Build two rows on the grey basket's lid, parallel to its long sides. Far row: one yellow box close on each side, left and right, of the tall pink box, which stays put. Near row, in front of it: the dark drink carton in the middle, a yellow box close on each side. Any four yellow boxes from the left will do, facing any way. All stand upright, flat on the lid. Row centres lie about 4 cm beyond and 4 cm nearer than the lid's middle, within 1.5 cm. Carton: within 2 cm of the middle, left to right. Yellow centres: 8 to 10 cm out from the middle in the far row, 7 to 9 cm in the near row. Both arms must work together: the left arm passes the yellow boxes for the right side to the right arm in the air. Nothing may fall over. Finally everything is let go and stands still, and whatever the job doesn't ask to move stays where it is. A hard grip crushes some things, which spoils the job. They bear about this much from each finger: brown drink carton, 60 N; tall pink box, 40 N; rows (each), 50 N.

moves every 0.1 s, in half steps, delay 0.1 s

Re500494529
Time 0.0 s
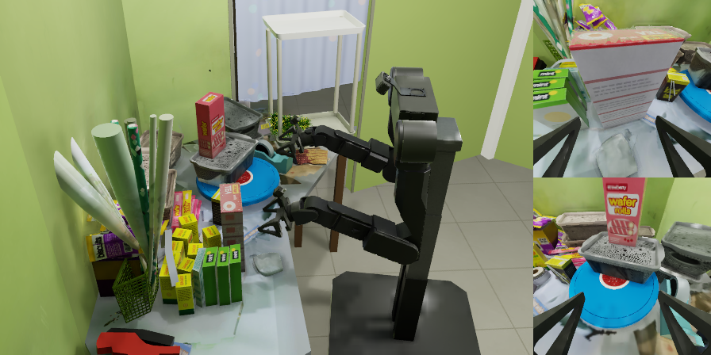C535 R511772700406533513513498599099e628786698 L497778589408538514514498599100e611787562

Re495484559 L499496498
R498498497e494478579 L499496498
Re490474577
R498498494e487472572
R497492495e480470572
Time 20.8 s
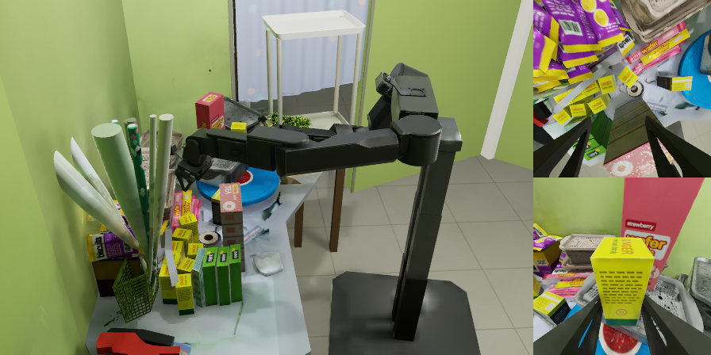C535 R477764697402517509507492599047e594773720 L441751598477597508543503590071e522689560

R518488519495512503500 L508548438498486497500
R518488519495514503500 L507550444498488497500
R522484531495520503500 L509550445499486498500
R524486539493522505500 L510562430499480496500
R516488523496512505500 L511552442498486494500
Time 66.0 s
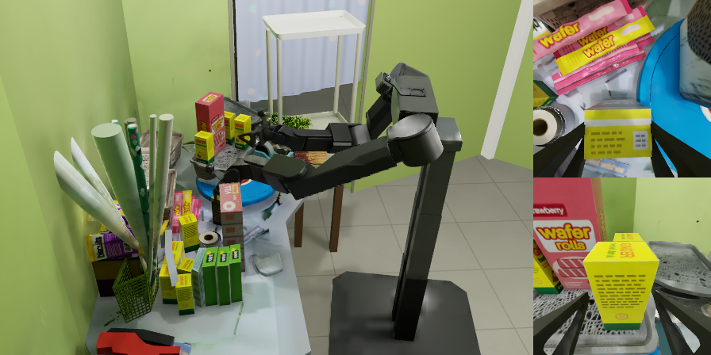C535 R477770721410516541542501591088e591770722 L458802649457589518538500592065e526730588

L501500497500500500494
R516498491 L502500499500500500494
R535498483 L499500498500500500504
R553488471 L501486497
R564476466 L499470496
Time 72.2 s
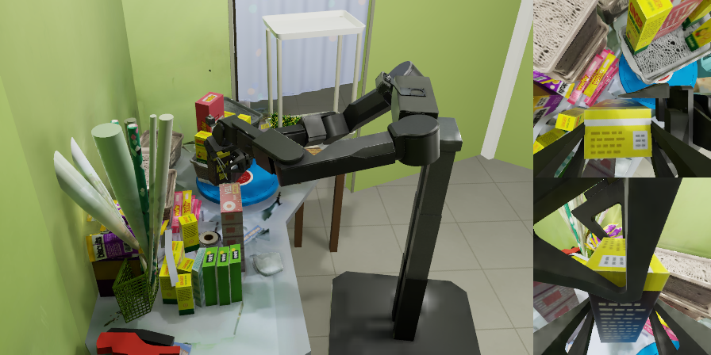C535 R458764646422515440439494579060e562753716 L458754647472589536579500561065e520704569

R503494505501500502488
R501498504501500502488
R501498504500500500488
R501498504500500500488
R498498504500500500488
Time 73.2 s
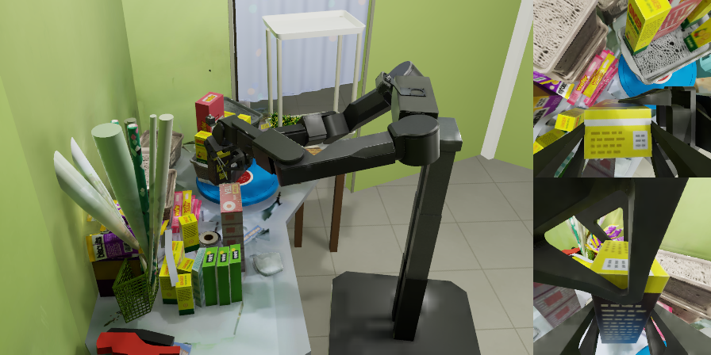C535 R459763647421514440439493579047e562753717 L458753648472589536579500561065e520704569

hold
L500502500500500500514
L500502500500500500512
L500502500500500500508
R500498490 L502504499
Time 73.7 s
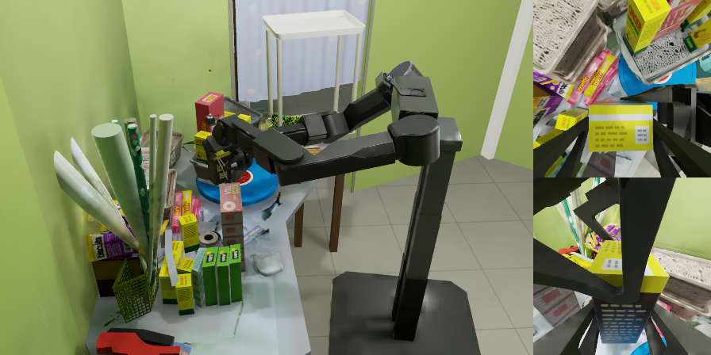C535 R459764648421515440439493579047e562753718 L458753648472589536579500561076e520703569

R500496490 L502506499
R500498493 L503506501
R503500498498502501500 L503476501
R508502504498506501500 L502444499
R512498511498508501500 L497416499
R512494506 L496432505
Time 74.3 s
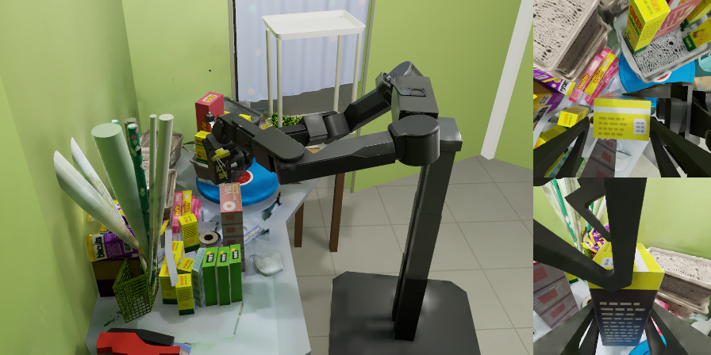C535 R459764649419515443441493581046e564754718 L458748647473590535579500561076e520702568

R514488524498514504500 L485462479502488503500
R517484549498528504500 L480488453501476497500
R519478538496520505500 L484494455501482497500
R523484530499518506500 L481504455502480499500
R522484538499524506500 L481510455502474499500
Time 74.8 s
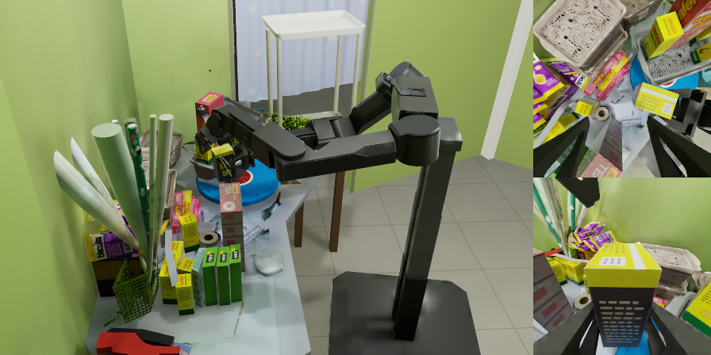C535 R462766656411515457456495590046e570760719 L453740638467589531569500573076e520697564

R520476530496518505500 L484512460501480497500
R522480531496520505500 L480514453499480498500
R520480547497528507500 L474520448501472497500
R518482534496520505500 L480522453501476497500
R523484530497520502500 L476532448499472496500
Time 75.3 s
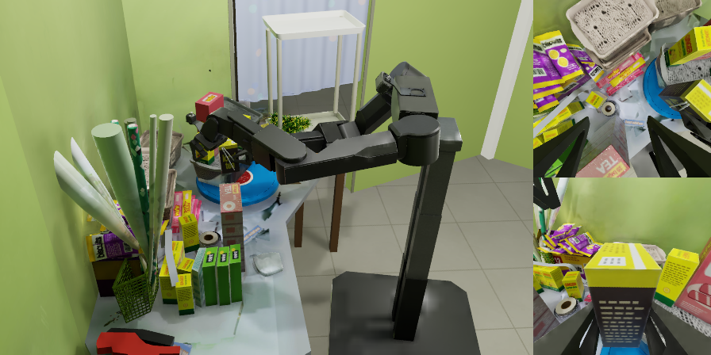C535 R466764667403513478477495597046e577765718 L447740627461589524552500586076e521697560

R526484545498530504500 L474540448499466496500
R529476548495534506500 L470548453499464496500
R528480541493532505500 L471554462499464496500
R529480538495532506500 L475562478499464496500
R528480544496532505500 L482568503499466496500
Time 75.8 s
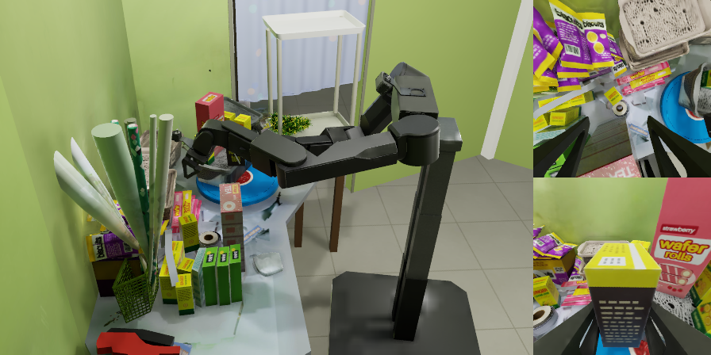C535 R473764680401512507507496600046e583770716 L438747611456589510521499598076e521700561

R526484545495532503500 L487580516501468494500
R525482546496532505500 L486588515501466494500e496550578
R514484524496518505500 L494568509500478493500
R503490522496514505500 L505574511503486493500
R498492536498518504500 L502576506501486497500
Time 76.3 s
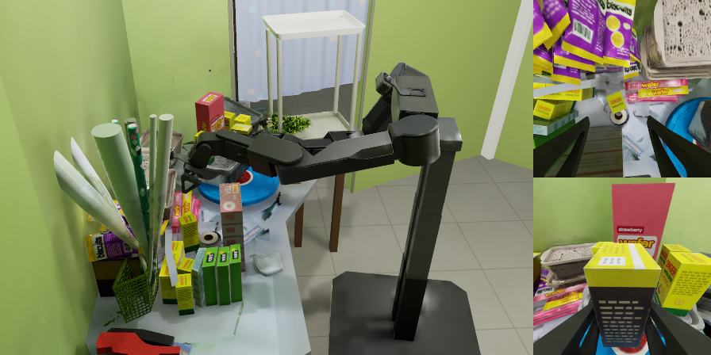C535 R478763691406511532532499595046e585773711 L433760610455590498495500600076e520707574

R496496547498522501500 L507596510503486493500
R493498532500514500500 L515576521502492492500
R475496524501506502500 L520570518500498493500
R466492521 L513562515
R462492526 L517570515
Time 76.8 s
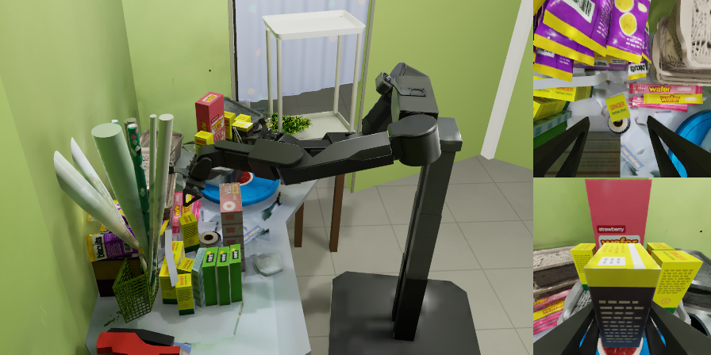C535 R476764698410510542542500591046e584774710 L432773609455589494487500599076e520713580

R468494524 L522572519503500493500
R476496519500504500500 L518556522504502495500
R479498515 L515542521
R480498509 L515536521
R481500508 L516538523
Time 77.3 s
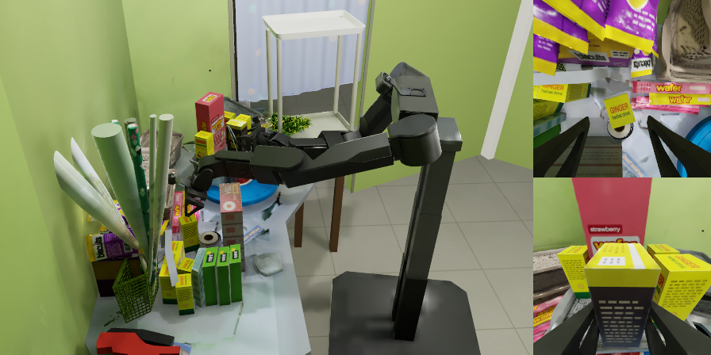C535 R471765702410510543543500590046e581772710 L433783608456590494487500599076e521717583

R482500510 L516538523
R486496507 L516532523
R487498506 L516530520
R488500504 L515530521
R489500502 L515530521
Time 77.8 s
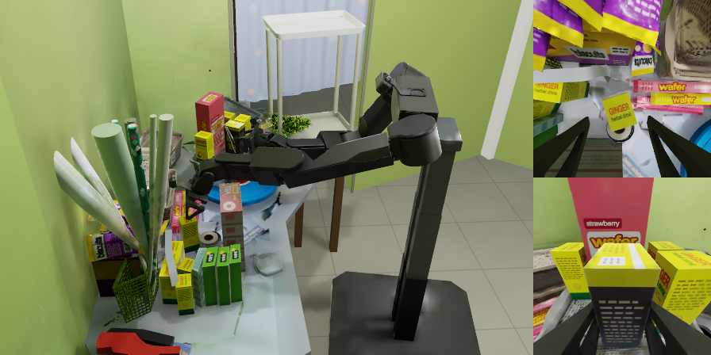C535 R469767704410510543543500590046e580772709 L434786608456590494487500599076e522718584

R492496503 L516526523
R492492503 L514522524
R494490502 L514520524
R494490502 L514518524
R494490502 L514518524
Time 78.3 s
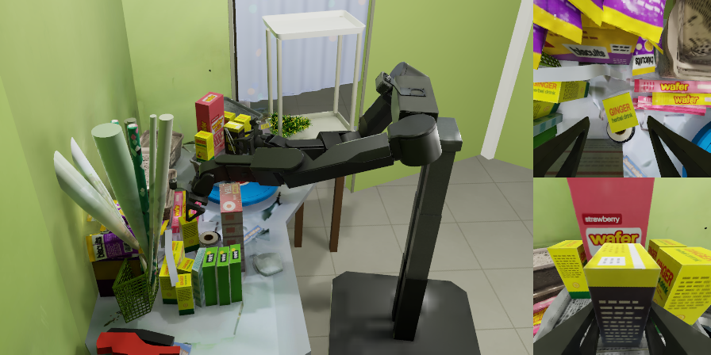C535 R469768704410510543543500590046e580772709 L434787608456590494487500599076e522719585

R494490502 L510514522
R494490502 L506508513
R496494501 L502500506
hold
hold
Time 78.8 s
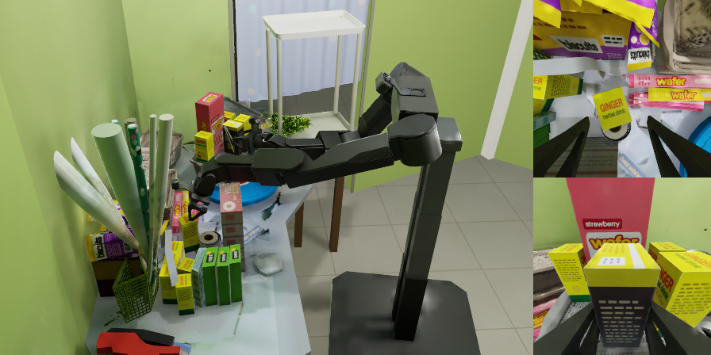C535 R468767704410510543544500590046e579771709 L436789611458590496488499599076e522720586

hold
hold
L499500496
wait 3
R496512501504498502500 L499506496500498500494
R491524501508496504500 L500512493500498500494
R495528503 L502512489499498498494
R501532504 L505516494
R502528503 L503514498
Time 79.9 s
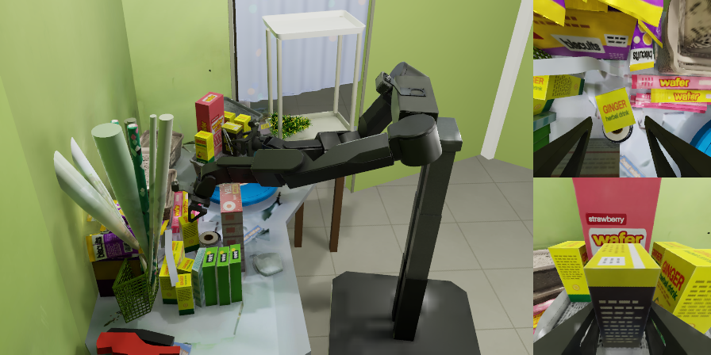C535 R466769704409506542542498591046e579771708 L435791610457590495487499599069e522720586

R502522499 L501512497
R504520499 L503512501
R506514501 L503514505
R506512501 L503512505
R506512501 L505514504
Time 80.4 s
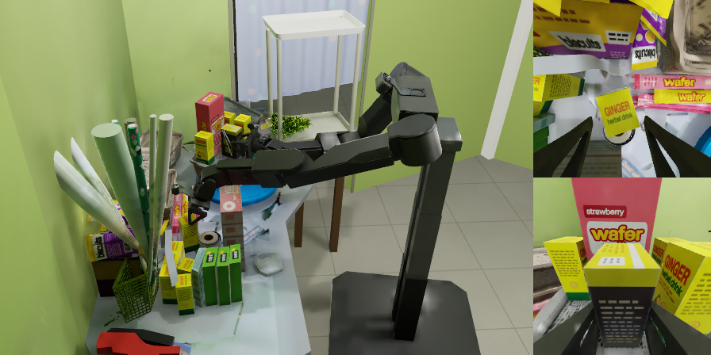C535 R466771704409506542542498591046e579772708 L435793609457590495487499599068e523721587

R506512501 L504516502
R504510499 L504512502
R503506501 L505508504
R503506501 L502504503
L503504505
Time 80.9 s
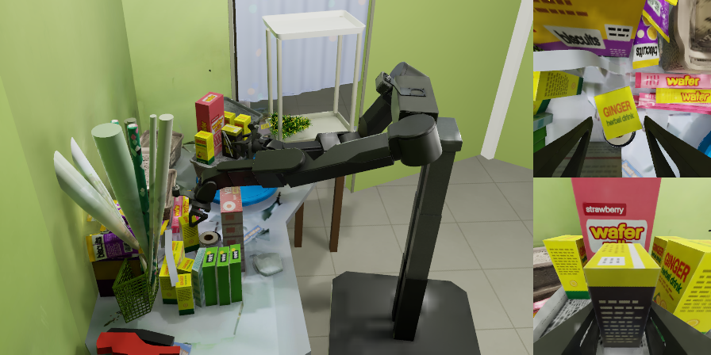C535 R466772704409506542542498591046e580772708 L436795609458590495487499599068e523721589

L502504503
L502504503
L502504503
hold
hold
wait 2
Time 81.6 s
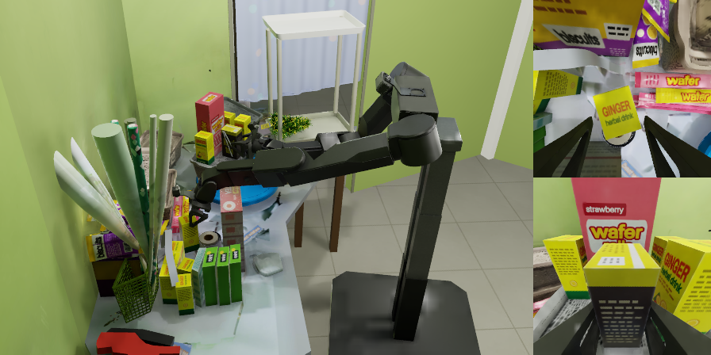C535 R466772704409506542542498591046e580772708 L436795609458590495487499599068e523721590

R500500500500500500528 L501500502500500500494
R500500500500500500528 L501500502500498500494
R500500500500500500518 L501500504500500500488
L501500502500500500488
L501500502500500500488
